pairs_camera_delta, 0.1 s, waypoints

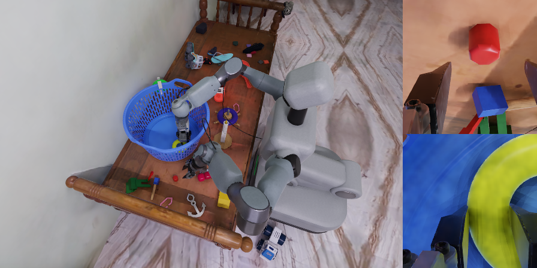R -103 71 1300, 3 72 70, -100 8 -4, 27. L -101 223 1141, -50 47 73, 7 86 -51, 48. Camera 1180, 0 -51 -86

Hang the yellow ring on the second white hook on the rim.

R: position x=+0 y=-1 z=-3 rotation rx=+0.2 ry=+0.1 rz=+0.4 grip=-27 | L: position x=+0 y=+0 z=+0 rotation rx=-0.1 ry=+0.0 rz=+0.1 grip=-1
